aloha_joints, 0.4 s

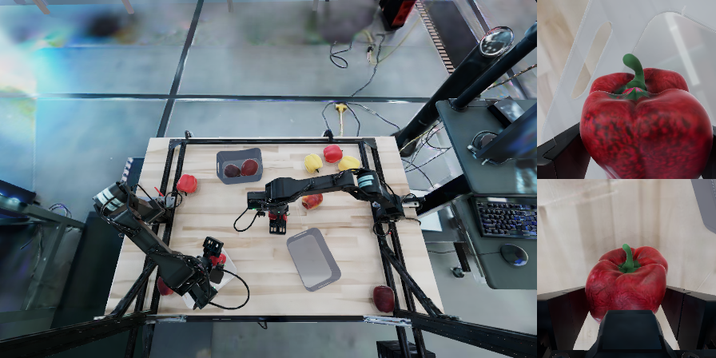R joints 1 131 112 -71 1 5, -10 -18 75, 0 1 -100, -100 5 0, 61. L joints -47 102 66 -56 -18 -22, -184 218 68, 24 -21 -95, -87 39 -30, 58. Camera -254 15 932, 42 0 -91, 0 -100 -1
[-0.826, 1.789, 1.160, -0.982, -0.308, -0.381, 0.72, 0.013, 2.286, 1.947, -1.238, 0.012, 0.082, 0.76]

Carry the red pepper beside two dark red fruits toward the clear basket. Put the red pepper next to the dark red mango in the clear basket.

[-0.827, 1.842, 1.081, -0.847, -0.306, -0.380, 0.22, 0.008, 2.328, 1.858, -1.105, 0.018, 0.077, 0.26]
